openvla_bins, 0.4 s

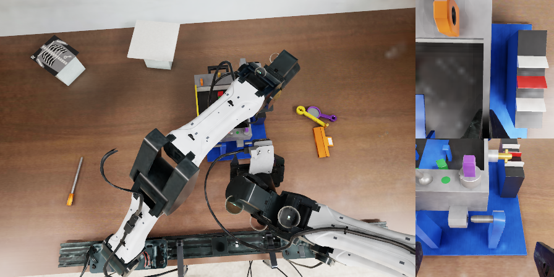R 116 45 693, -6 -59 80, 100 -8 1, 84. L 108 -100 742, -1 -4 100, 100 -8 1, 4. Camera 791, -1 -31 -95

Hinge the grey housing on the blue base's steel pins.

128 125 133 127 129 127 231 129 128 128 127 129 129 2
